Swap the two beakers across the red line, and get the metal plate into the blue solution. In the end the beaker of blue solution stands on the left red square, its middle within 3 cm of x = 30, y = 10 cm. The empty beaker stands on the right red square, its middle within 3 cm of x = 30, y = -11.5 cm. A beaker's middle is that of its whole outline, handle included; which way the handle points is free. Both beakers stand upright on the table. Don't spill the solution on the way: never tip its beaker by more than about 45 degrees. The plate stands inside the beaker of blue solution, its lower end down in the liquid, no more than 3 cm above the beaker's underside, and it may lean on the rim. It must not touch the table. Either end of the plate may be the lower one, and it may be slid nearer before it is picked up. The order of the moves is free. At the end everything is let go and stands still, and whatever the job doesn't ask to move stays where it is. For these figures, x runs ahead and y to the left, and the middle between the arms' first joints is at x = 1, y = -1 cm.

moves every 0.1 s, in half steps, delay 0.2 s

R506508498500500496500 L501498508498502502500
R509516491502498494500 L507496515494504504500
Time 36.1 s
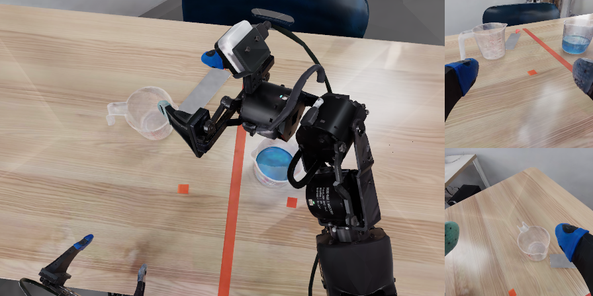C572 R487616309415528545551526582093e543621236 L460661258546499589589504455093e443616184

R521532486501498488493 L511492531491506509493
R533546481501498482493e557498485 L511490541489508513494
R542560475498498478488e569494480 L512486551487510515490
R548570472500496474491 L515484557485510517493
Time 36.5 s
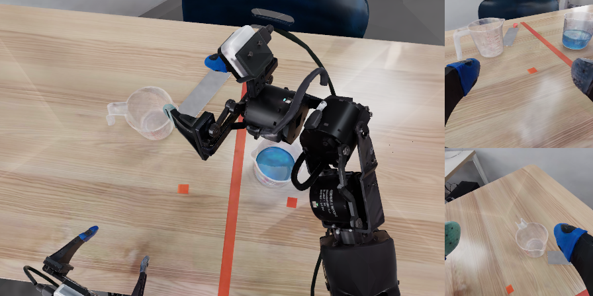C572 R489618308416530544551523583089e545622235 L462661263548506587587505451089e442615185

R536552479498498480495 L512482543491508513500
R534552477498496480491 L512480545493508511492
R536556473500494478491e545490480 L512488551485510515492
R538558475498496478495e549488480 L512480553491510513500e471506532
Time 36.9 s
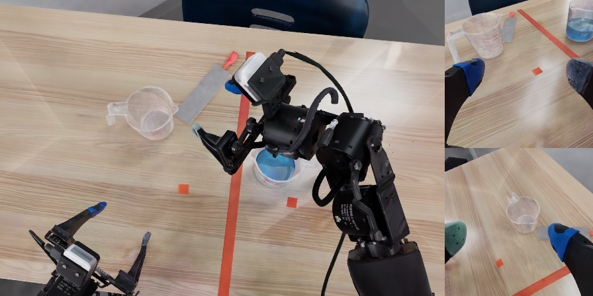C572 R496628305420541543553516583077e555621232 L463660271552521583583509446079e439616187

R542560473498496476491 L512478553491510513492e465506539
R544562472500496476492 L518486553485512517493
R538558473500496480495 L520482551489512513500
R538560471498496480492e541482483 L518484555491512513493
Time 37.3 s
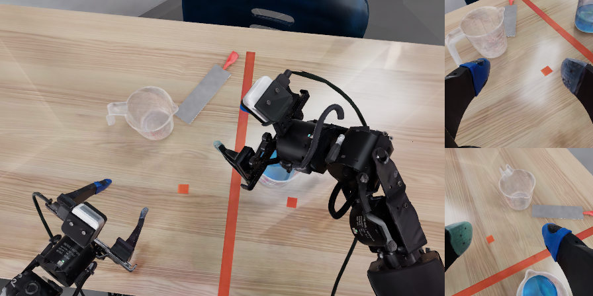C572 R502637302425551541553510584067e561620229 L463659280552534578580511441070e435617192

R540562469498496478493e545476484 L519492557487512515493e468508571
R542558473498496476500 L518490553491510513500e465500569
R540550477500496478494 L517498557487512517494
R540554473498496478494 L517512565482514520494
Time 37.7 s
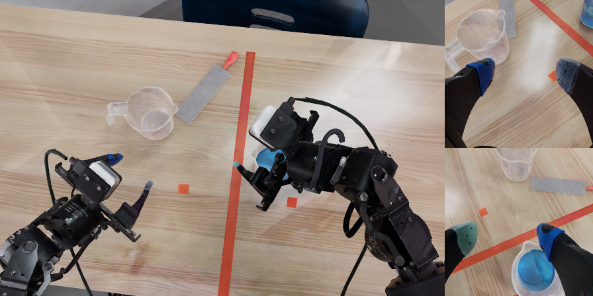C572 R510649296432562539551502586057e568617225 L467657292553549569574513434060e432620204

R526542476497496486500e524482494 L514500551491510511500
R520536478497496488500e524480498 L512498549493506511495e490492569
R527536484499496486500 L516514543485508513495e492488575
R523524490501498490500 L509508535491508511500
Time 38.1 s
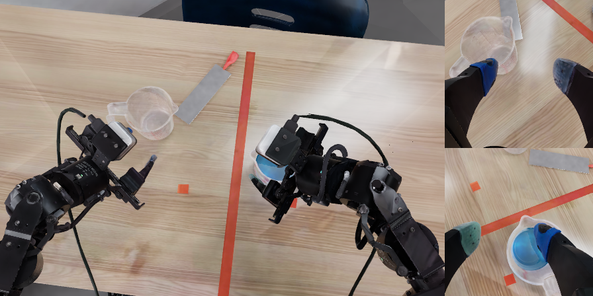C572 R515656293438568538550497587051e571616223 L468658301552559562569514429055e430622217

R519526486499498490494 L509502533495506508500
R517528485499498490494 L508510525493506509500
R517530483499498490500e516486501 L510510525495506506500e499488542
R513522485497498492500e516482505 L513504515496504502500e493484533
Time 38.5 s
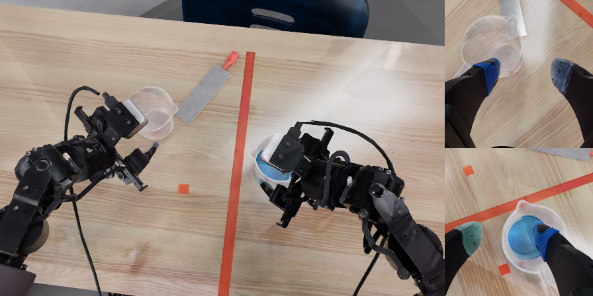C572 R520661292443572538548492587047e573614223 L469661308548569554564514425050e429620228

R511512491498498494500 L509504511496504504495
R506500502 L501506514496502504495
L505510512494504504500
R500502496 L509510509494504504500
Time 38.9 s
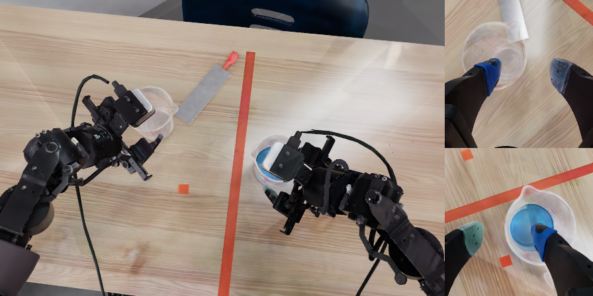C572 R522665290445575537548491587046e575612223 L470663312548572551562513423047e430618235

R500502496 L513508511496504502500e500486528
Re509488507 L513508509496504502500e496484526
Re509488507 L504504506
L498500504
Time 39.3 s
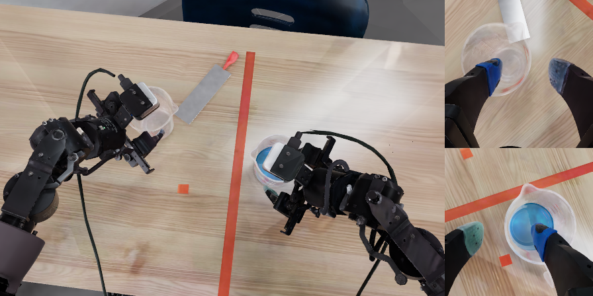C572 R522665289446575537548492587046e575612223 L472665314548574547560511421046e431617239

hold
L504504496
L504504498
L504502498
hold
